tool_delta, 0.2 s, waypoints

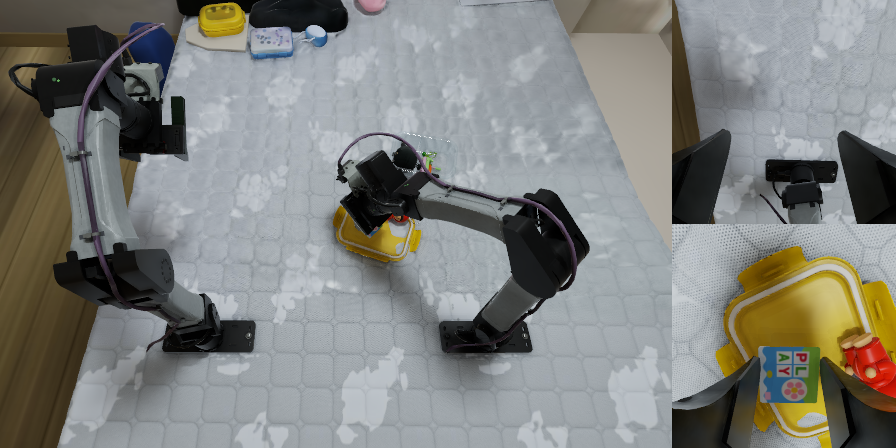R 79 821 443, -39 85 36, 68 1 73, 48. L -327 576 449, -2 89 46, 100 1 2, 87. Camera 889, 1 89 46, 100 -1 0

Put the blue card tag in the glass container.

R528542447499496491489 L500500500
